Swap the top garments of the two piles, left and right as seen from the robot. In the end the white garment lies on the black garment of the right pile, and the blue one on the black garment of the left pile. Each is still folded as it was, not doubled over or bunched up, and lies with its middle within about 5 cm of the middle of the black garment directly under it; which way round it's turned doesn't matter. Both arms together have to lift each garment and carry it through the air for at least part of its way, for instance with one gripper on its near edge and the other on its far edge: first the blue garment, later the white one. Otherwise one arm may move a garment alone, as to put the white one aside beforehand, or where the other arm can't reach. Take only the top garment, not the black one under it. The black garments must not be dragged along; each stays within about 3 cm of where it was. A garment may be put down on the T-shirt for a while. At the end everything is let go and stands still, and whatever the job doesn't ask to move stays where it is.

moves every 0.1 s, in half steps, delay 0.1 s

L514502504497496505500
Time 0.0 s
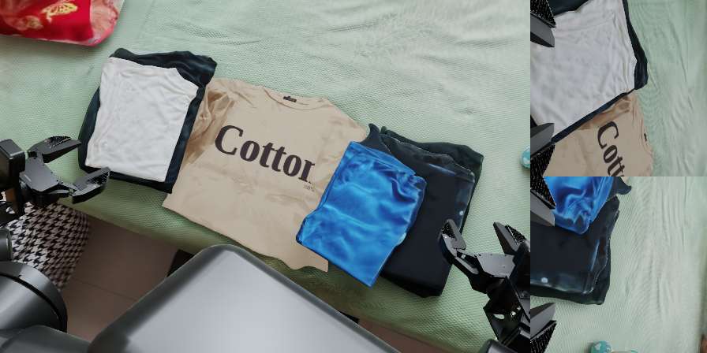C578 R607695272509560579600496492083e554645154 L412697309554561558575495434082e410640193

L526506509495490510500
L562512518491480518478e504494486
L584518526484472524478e504500499
L612518524481474527462
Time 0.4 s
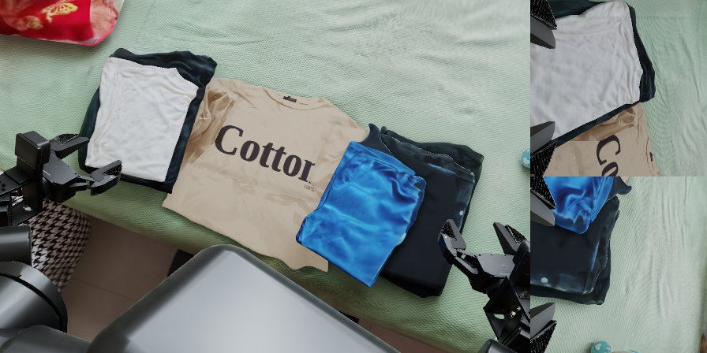C578 R607695272509560579600496492083e554645154 L420701313536572560585502448070e413642195

L617516533482470531471
L621514538485470526476
L619514539486474523487e578564618
L589512531490482516493e564542591
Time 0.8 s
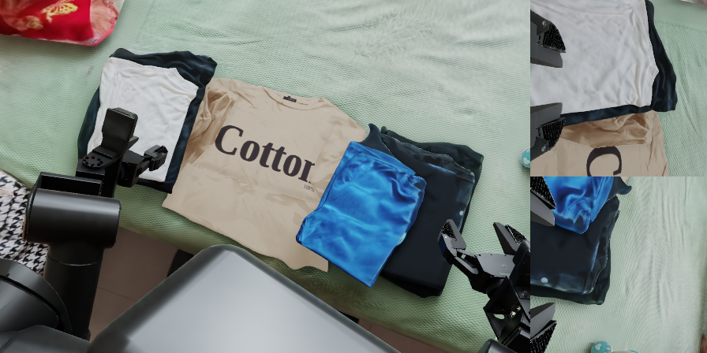C578 R607695272509560579600496492083e554645154 L438706318502584554594517469037e423650207

L564506524494492508500
L526506509497496505500
L514500504
hold
